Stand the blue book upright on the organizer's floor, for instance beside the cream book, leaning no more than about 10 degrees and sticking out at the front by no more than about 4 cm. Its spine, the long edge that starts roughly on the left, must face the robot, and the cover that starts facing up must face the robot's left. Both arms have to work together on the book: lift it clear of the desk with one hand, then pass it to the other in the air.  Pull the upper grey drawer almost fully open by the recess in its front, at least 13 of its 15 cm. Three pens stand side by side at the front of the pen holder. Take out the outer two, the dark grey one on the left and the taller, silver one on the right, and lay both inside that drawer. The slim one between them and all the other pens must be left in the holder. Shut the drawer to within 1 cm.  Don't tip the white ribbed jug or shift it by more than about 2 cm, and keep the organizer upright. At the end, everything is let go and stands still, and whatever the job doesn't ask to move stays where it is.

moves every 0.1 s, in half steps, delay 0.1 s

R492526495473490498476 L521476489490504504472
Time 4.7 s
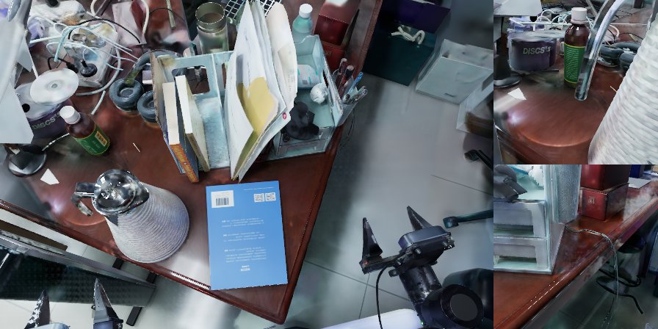C567 R563665295474511596597502526088 L420660260478508597597498523088

R484552489446482496476 L544452480480510510472
R474572474420472507486 L561430470470512516483
R470582459406470518500 L566430466460514520500
R466576448396472541500 L573428467450520529500
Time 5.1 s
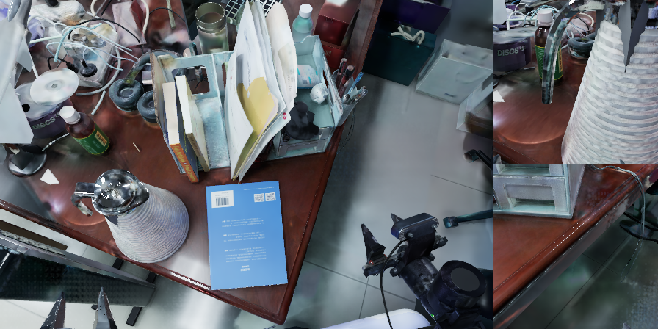C567 R560676292462551577592518534065 L434646256491523597599508508060

R462564441393478559500 L577426472444524535500
R463536452403490576500 L583442486439534542500
R466514464413502584500 L583460498436540544500
R477496486430510581500 L582496515435552543500
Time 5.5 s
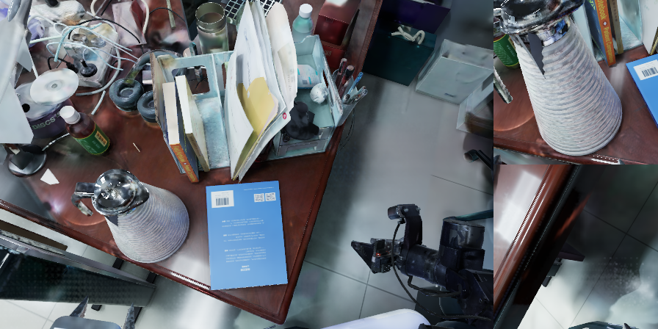C567 R555686284432565534571570508065 L451632254502556583593529478060

R486488499443516575500 L577520526435560540500
R489486502470510547500 L567558541439568538500
R492488498490504522500 L562582551442574536500
R494490499500500507500 L547604553449572531500
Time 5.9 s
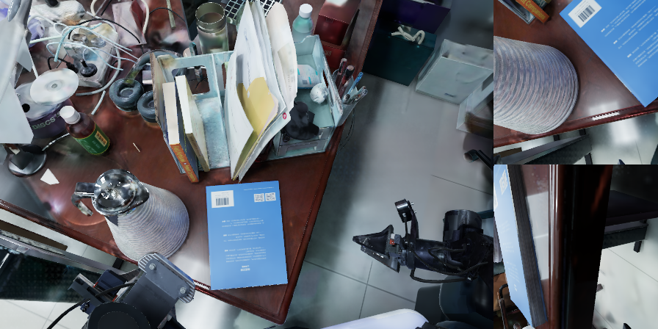C567 R554685285417549526546587484065 L465641263511586550569529434060

R494492499 L536612555455568526500
R495492496 L522616555460560520500
R496494498 L516618556467556515500
R496494498 L510614550472550512500
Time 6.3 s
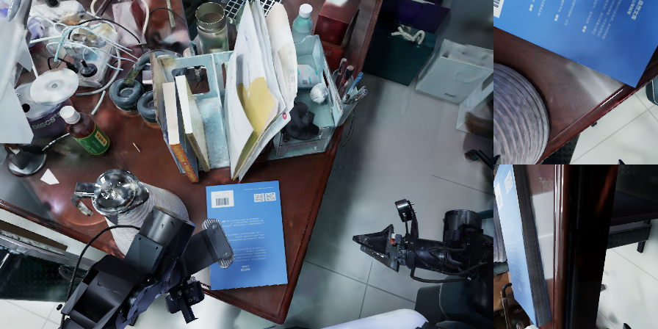C567 R554685285416548526545588484065 L469665274510598518536513408060

R497496499 L507610545476544510500
L502594538479536508500
L501582532483532506500
L501542516489520502500
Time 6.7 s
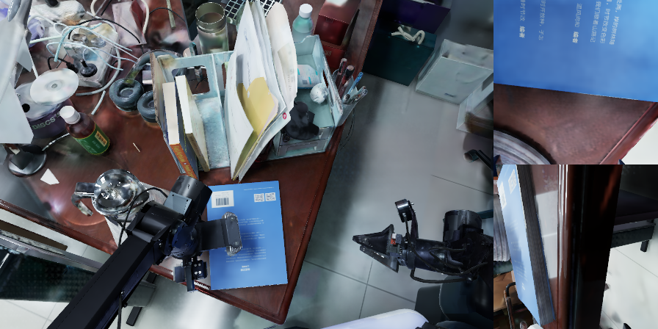C567 R554684285416547526544588484065 L470685282506600501514500401060

L502512503496510498500
L501492497
L501494494
L501494494
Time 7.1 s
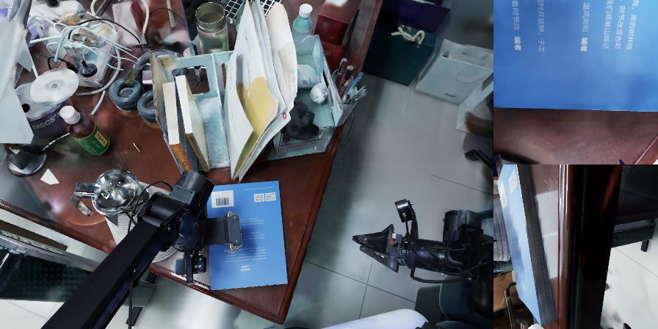C567 R554684285416547526544588484065 L470687283507600499510499401060

L500494496
L500494496
L500496496
hold
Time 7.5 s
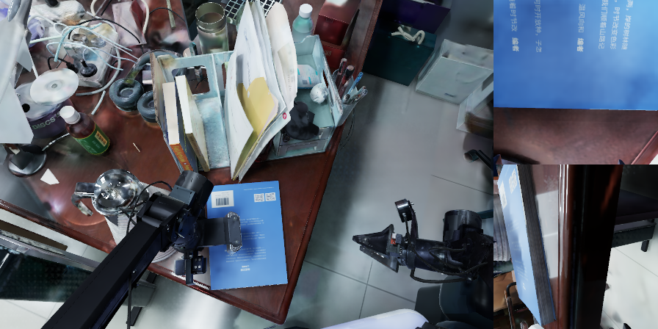C567 R554684285416547526544588484065 L470686282507600499510498401060

hold
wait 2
R489510502501500506500 L498516504
R478520506504500510500 L497530507
R468528513506500513500 L502540511
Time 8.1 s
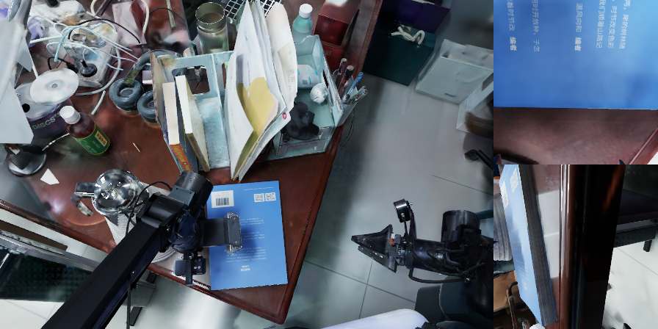C567 R551686285414544526542590484065 L469688283507600499510498400060

R464530518508500516500 L509544511
R461528521506502513500 L529530508501496502500
R460522522505502509500 L545518505501492502500
R459518525507504503500 L557508500501488502500
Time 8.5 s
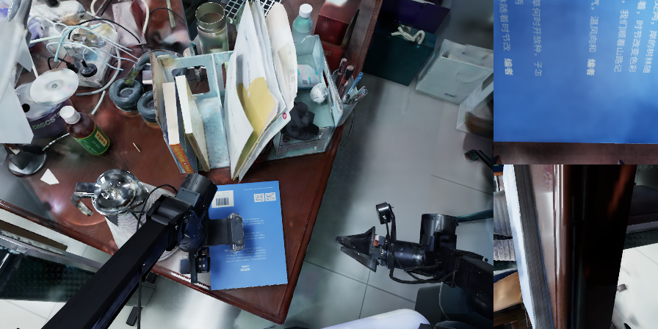C567 R544692286410536526534593486065 L473693284507600499510498401060

R457518526504504500500 L558504502500482500500
R467516527503506498500 L567504501501480497500
R477512524503506498500 L571504501501478494500
R492506517503506498500 L573504504501478494500
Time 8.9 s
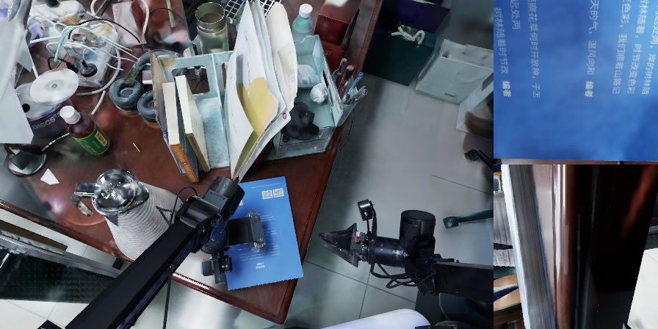C567 R536694289410535525533593486065 L483693283504600500521499402060

R500504512503504498500 L576504505500476496500
R502504508502504496500 L575504508501476497500
R501504506502504496500 L571506508501478497500
R504502507504504495500 L559504508501480497500
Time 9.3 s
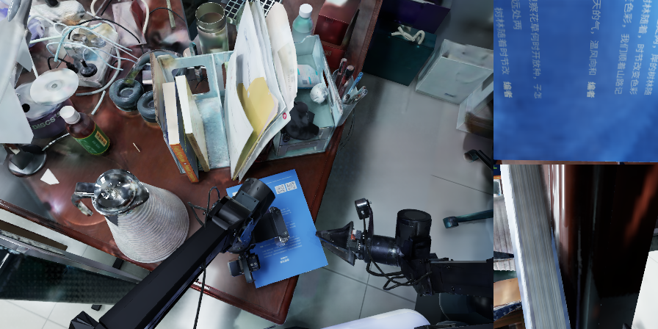C567 R536695289410535526533593486065 L495694284504600500533499406060

R504502507505504497500 L551504506502484496500
R503502505 L532504506502490496500
L519504507502494496500
L511506507
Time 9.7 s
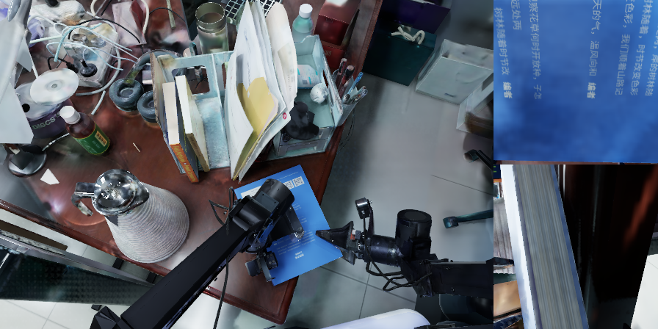C567 R536695290411536528533593487065 L499694284504600500538499408060

L511504507
L511504507
L511506507
L511504507
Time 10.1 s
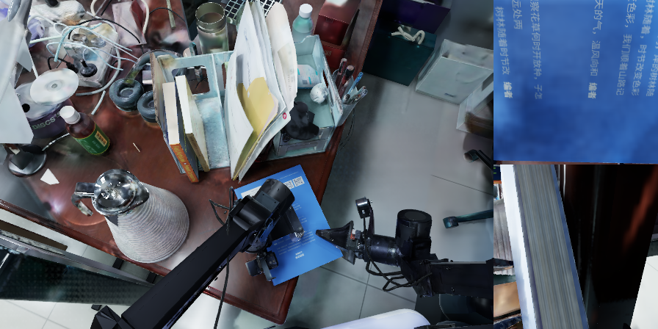C567 R536695290411536528534593487065 L500694284504600500539499408060

L510502505
L507500503
hold
hold
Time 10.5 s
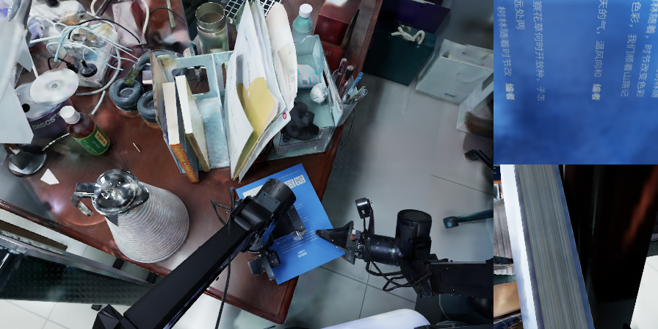C567 R536695290411536528534593487065 L501694285505600501540499408060

hold
R500500500500500500460 L494480499
R500500500500500500460 L490460495
R500500500500500500460 L477424489501502494488
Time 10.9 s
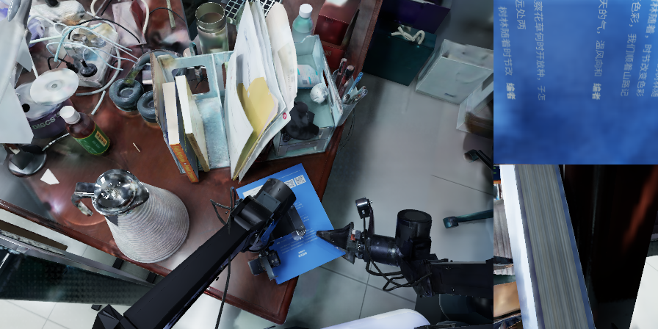C567 R537695290412537529534593487033 L501693285506600502540499408060

R497494499501498502468 L465398484505500490488
R501498497496500498473 L454394479514502480493
R505502497492504495476 L447404474518504472500
R505482497493506500477 L445408468528508462500
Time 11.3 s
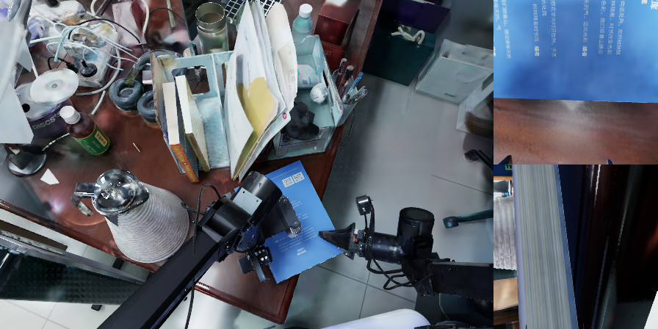C567 R536691291409532527531595493023 L496673282521597511540502408048

R507464496494506506478 L449408466538510455500
R508444498493506511481 L449416456547514455500
R508428498494504518483 L452424452551516457500
R495412484494500520484 L455438443556518461500
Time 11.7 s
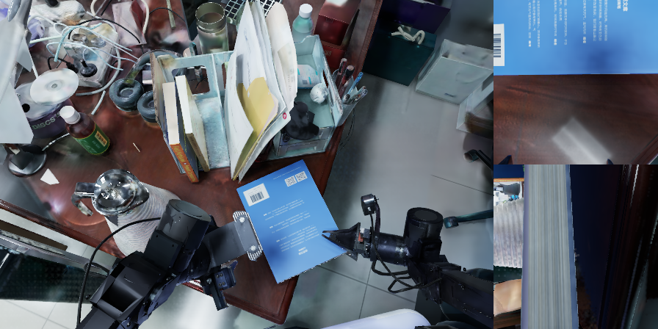C567 R537683290409529530527596488017 L486657274550580534536516408048

R481406465488494522485 L458450439559518466500
R459414436469488514486 L463466436560516472500
R439416416458480512486 L467476438561516477500
R422410414447480505486 L473492437564516482500
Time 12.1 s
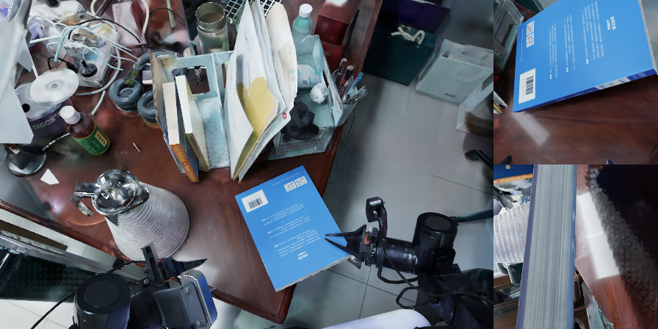C567 R531671281408530524523593471015 L479649262569549553534543416048

R412406422438484498490 L474502434568516484500
R421408448445488494490 L480510444560514491500
R433414468453492496490 L484512456552512494500
R459438487475496501490 L493510476529506498500
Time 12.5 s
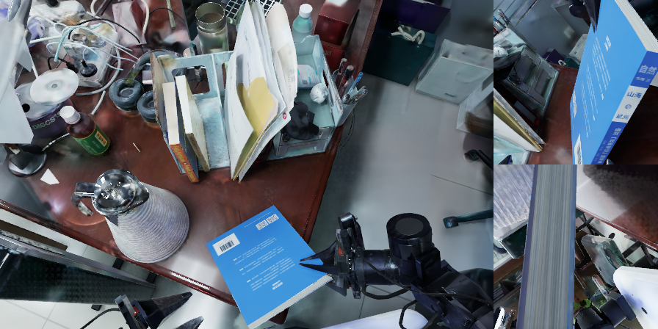C567 R518660270411545504533572439015 L475650251578519559532570436048

R479454496494496509490 L496506493510502501500
R488462500506494513490 L498506504
R488460500509492515490 L497510502
R487456498510490517490 L495508503
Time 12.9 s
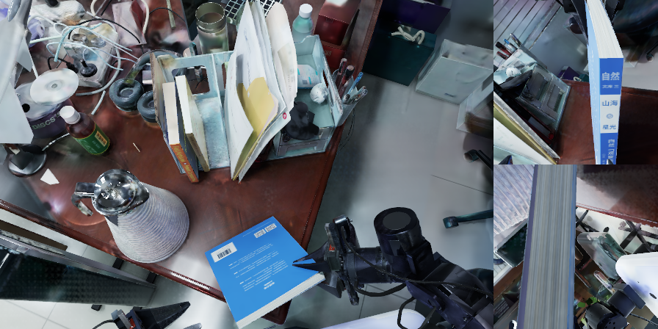C567 R517660270412548503534566433015 L475649249579515559531573439048

R486456499510490517490 L495510503
R486460497509490515490 L497510502
R491472496507492512490 L497508502
R497488495503496505490 L498506504
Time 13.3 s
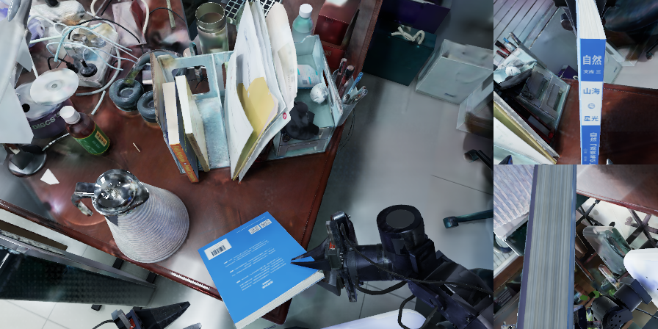C567 R515655270409542502532571437015 L475650250579516559531573439048

R499496498 L499504503
hold
hold
hold
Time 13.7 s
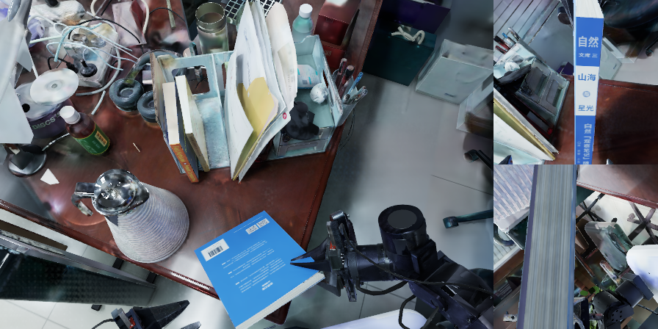C567 R515655270409542501532571438015 L474651250578517560531573439048

hold
L515506505499498498500
L528514511
L542518523500496496500
L549514533500494496500
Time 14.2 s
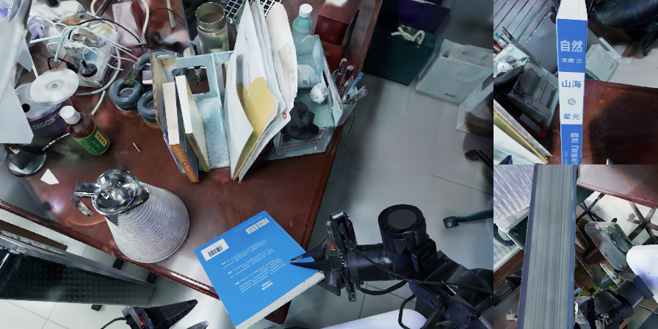C567 R515655270409542501532572438015 L481655252579519559530571437048

L546502537501494494500
L539494537504496495500
L526488526506498494460
L517484516506498494460
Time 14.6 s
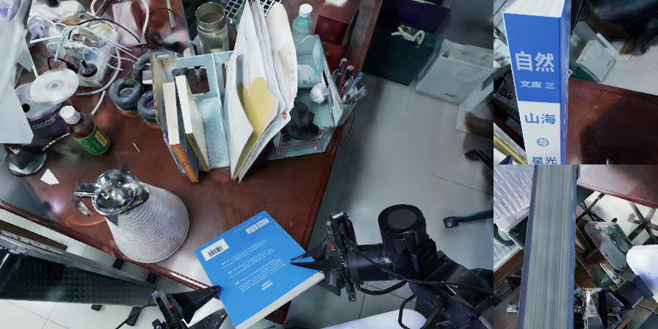C567 R515655270409542501532571438015 L487658257577520560531571436034

L507482507504498495466
L504488502503500498485
L503488501502502496485
L504488500502502496485
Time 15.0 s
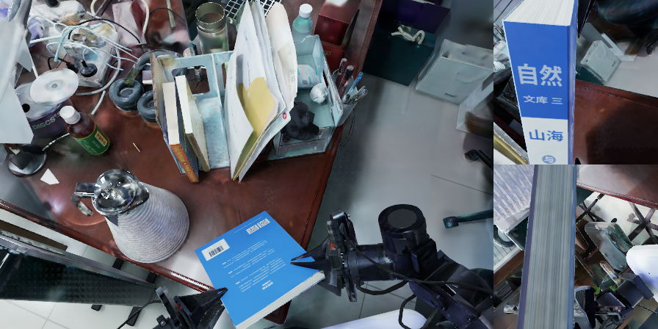C567 R515655270409542502532571437015 L487658258577518561533571438015

L504488500
L503488501
L503488498
L503490498
L503490498
L503492498
L503492498
L503492498
L503494498
L503494498
L503494498
L503494498
L503494498
L503494498
L503494498
L503494498
L503494498
L503494498
R502500499500500500532 L503494498
R502500499500500500532 L503494498
R519498500499502498525 L502496499
R541506505493508493506 L496494505507498503490
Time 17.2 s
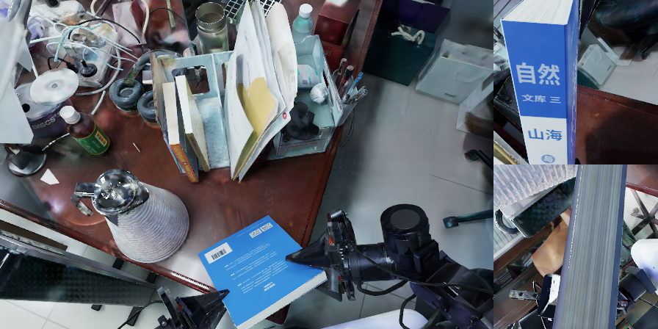C567 R515651269407538500531575441045 L488658257579518559533569435015

R565498502492506491500 L494492509506494501490
R579490498492504491500 L494494509503494501490
R574504506499502487500 L486492520492480495490
R562522513506500482500 L481490530484468489490
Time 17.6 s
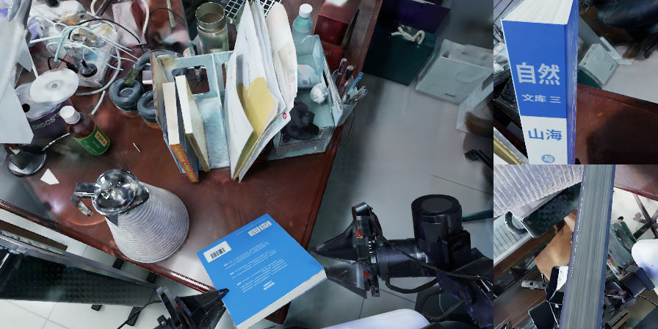C567 R527646272408538504529577443046 L488657258577519561534569436015

R541560543524498474500 L471484548473448479490
R525584567540498466500 L463480562466432472490
R515602594557500458500 L463480570468424463490
R513606609563502454500 L466482570470420459490
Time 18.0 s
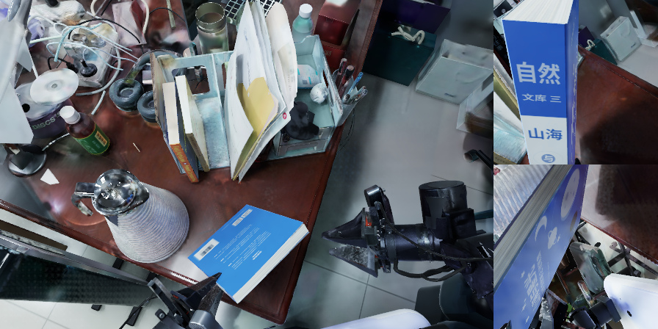C567 R530657284414549512543583465046 L484655267554523581564552443015

R512604619569504453500 L473482571480418452490
R514600623573506451500 L479474569488414446490
R519588622578510447500 L488474564499414444490
R523576622581514448500 L492472556507416446490
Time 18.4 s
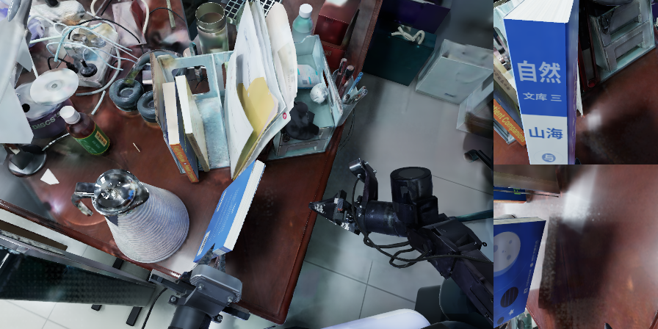C567 R530673305428558538565576505046 L484653279516524596594527478015

R529558612581520448500 L496478543511428453490
R533544604581524448500 L496484531512438462490
R541524585577528450500 L488492515507460477490
R549510573574532452500 L482498502504476491490
